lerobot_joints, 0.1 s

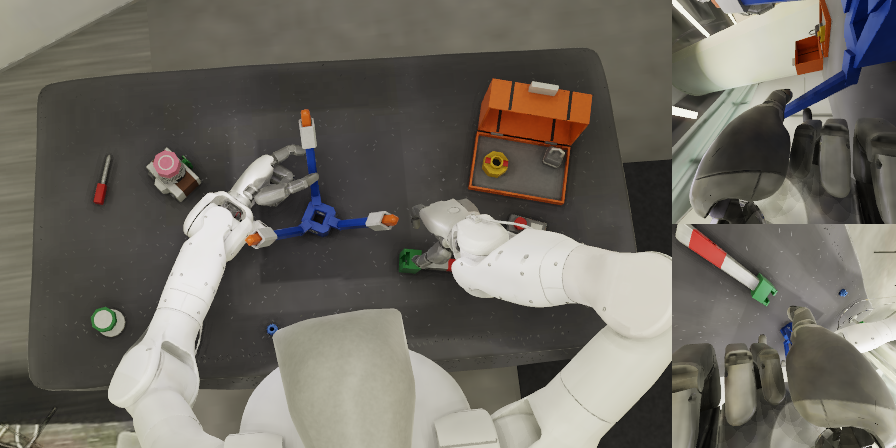R joints 139 -37 -75 123 -45 -19 -22, 377 -157 128, -14 22 -97, -97 15 17, 55, tips -54 -65 199, -50 -129 198, -23 -77 97, -4 -81 91, 15 -88 82. L joints 41 -22 41 55 -57 18 9, 547 25 94, -2 -100 -2, 89 -1 -45, 33, tips -46 76 198, -43 118 197, -21 75 100, -1 76 94, 18 83 84. Camera 75 26 1538, 24 -2 -97, -10 -100 0
{"right_j1.pos": 139.1, "right_j2.pos": -37.3, "right_j3.pos": -74.7, "right_j4.pos": 123.4, "right_j5.pos": -44.8, "right_j6.pos": -18.7, "right_j7.pos": -22.4, "right_grip.pos": 58, "right_thumb_x.pos": -54.4, "right_thumb_y.pos": -64.8, "right_thumb_z.pos": 198.6, "right_index_x.pos": -50.4, "right_index_y.pos": -128.7, "right_index_z.pos": 197.6, "right_middle_x.pos": -23.1, "right_middle_y.pos": -77.5, "right_middle_z.pos": 96.9, "right_ring_x.pos": -3.6, "right_ring_y.pos": -80.6, "right_ring_z.pos": 90.8, "right_little_x.pos": 15.4, "right_little_y.pos": -87.6, "right_little_z.pos": 81.9, "left_j1.pos": 41.1, "left_j2.pos": -21.9, "left_j3.pos": 41.1, "left_j4.pos": 55.2, "left_j5.pos": -57.1, "left_j6.pos": 17.7, "left_j7.pos": 9.1, "left_grip.pos": 34, "left_thumb_x.pos": -45.6, "left_thumb_y.pos": 76.2, "left_thumb_z.pos": 197.7, "left_index_x.pos": -43.4, "left_index_y.pos": 118.4, "left_index_z.pos": 197.1, "left_middle_x.pos": -20.5, "left_middle_y.pos": 75.3, "left_middle_z.pos": 100.5, "left_ring_x.pos": -1.0, "left_ring_y.pos": 76.0, "left_ring_z.pos": 94.4, "left_little_x.pos": 18.2, "left_little_y.pos": 82.8, "left_little_z.pos": 84.4}

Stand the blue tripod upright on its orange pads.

{"right_j1.pos": 137.8, "right_j2.pos": -35.8, "right_j3.pos": -75.7, "right_j4.pos": 125.0, "right_j5.pos": -47.2, "right_j6.pos": -22.5, "right_j7.pos": -24.8, "right_grip.pos": 60, "right_thumb_x.pos": -54.3, "right_thumb_y.pos": -65.1, "right_thumb_z.pos": 198.6, "right_index_x.pos": -50.2, "right_index_y.pos": -128.2, "right_index_z.pos": 197.5, "right_middle_x.pos": -23.1, "right_middle_y.pos": -77.5, "right_middle_z.pos": 96.9, "right_ring_x.pos": -3.6, "right_ring_y.pos": -80.6, "right_ring_z.pos": 90.8, "right_little_x.pos": 15.4, "right_little_y.pos": -87.6, "right_little_z.pos": 81.9, "left_j1.pos": 41.1, "left_j2.pos": -21.9, "left_j3.pos": 41.1, "left_j4.pos": 55.2, "left_j5.pos": -57.1, "left_j6.pos": 17.7, "left_j7.pos": 9.1, "left_grip.pos": 36, "left_thumb_x.pos": -45.5, "left_thumb_y.pos": 76.5, "left_thumb_z.pos": 197.7, "left_index_x.pos": -43.3, "left_index_y.pos": 117.9, "left_index_z.pos": 196.9, "left_middle_x.pos": -20.6, "left_middle_y.pos": 75.3, "left_middle_z.pos": 100.4, "left_ring_x.pos": -1.0, "left_ring_y.pos": 76.1, "left_ring_z.pos": 94.3, "left_little_x.pos": 18.2, "left_little_y.pos": 82.8, "left_little_z.pos": 84.4}
